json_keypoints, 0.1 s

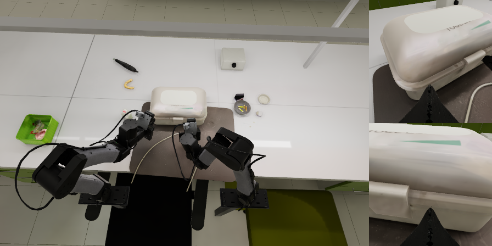R 342 -53 63, 96 12 -25, 13 -99 2, 0. L 324 112 115, 79 -47 -39, -52 -86 0, 0. Camera -145 -26 971, 47 -1 -88, 2 -100 2
{"right": {"points": [227.0, -67.0, 92.7, 341.2, -43.1, 62.8, 343.7, -62.9, 63.3]}, "left": {"points": [229.9, 168.7, 162.2, 319.2, 103.2, 115.0, 329.5, 120.4, 115.0]}}

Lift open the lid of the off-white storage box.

{"right": {"points": [233.3, -68.4, 100.5, 346.1, -40.2, 69.2, 349.4, -60.3, 69.6]}, "left": {"points": [229.9, 168.7, 162.2, 319.1, 103.1, 115.0, 329.6, 120.5, 115.0]}}
